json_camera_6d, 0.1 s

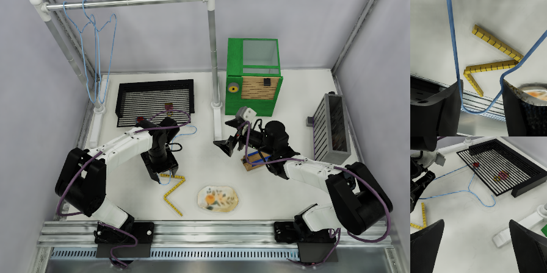R 60 -15 918, -87 -37 33, 49 -76 42, 84. L -146 145 976, -4 51 86, 89 -36 26, 51. Camera 980, -4 -50 -87
{"right": {"position": [0.060, -0.015, 0.918], "rotation": [-0.097, -0.531, -0.842, 0.488, -0.762, 0.424], "gripper": 0.084}, "left": {"position": [-0.146, 0.145, 0.976], "rotation": [-0.446, -0.776, 0.446, 0.894, -0.364, 0.261], "gripper": 0.051}}

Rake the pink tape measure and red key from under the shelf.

{"right": {"position": [0.060, -0.015, 0.918], "rotation": [-0.097, -0.531, -0.842, 0.488, -0.762, 0.424], "gripper": 0.084}, "left": {"position": [-0.145, 0.181, 0.950], "rotation": [-0.553, -0.684, 0.475, 0.832, -0.428, 0.353], "gripper": 0.011}}
